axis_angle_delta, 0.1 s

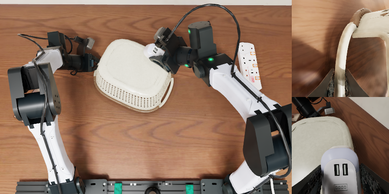R 434 -5 175, 40 72 -56, 88 -47 2, 49. L 470 204 20, 26 -74 -61, -31 -67 68, 12. Camera 36 37 893, 32 -1 -95, 0 -100 1

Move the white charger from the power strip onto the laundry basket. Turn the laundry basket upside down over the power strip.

right position: -1.4 0.9 -0.6; rotation: 0.48 0.46 0.75 3.3; gripper: 0.7
left position: 0.1 -0.1 0.4; rotation: -0.99 0.10 0.11 1.2; gripper: 0.0
